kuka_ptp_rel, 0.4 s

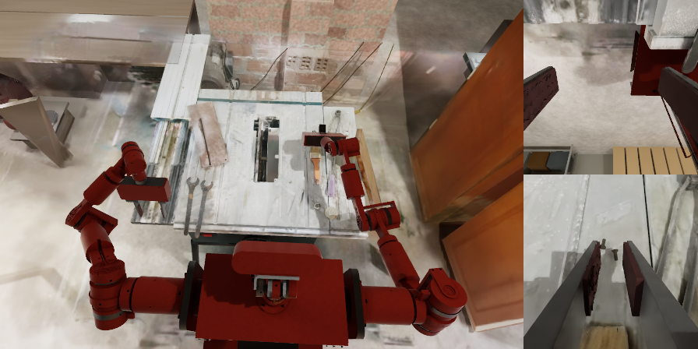R joints 159 -98 -100 -32 -2 55 14, 734 -196 45, 73 3 -68, 2 -100 -2, 17. L joints -133 -53 129 -111 -77 127 -60, 311 434 87, -31 0 -95, -1 -100 0, 80. Camera -89 27 1156, 48 1 -88, 4 -100 1

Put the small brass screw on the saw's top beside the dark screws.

R: PTP_REL {A1 0.48, A2 -6.11, A3 2.65, A4 -7.42, A5 -6.92, A6 19.73, A7 19.06}
R: GRIP(16.1)
L: GRIP(79.3)
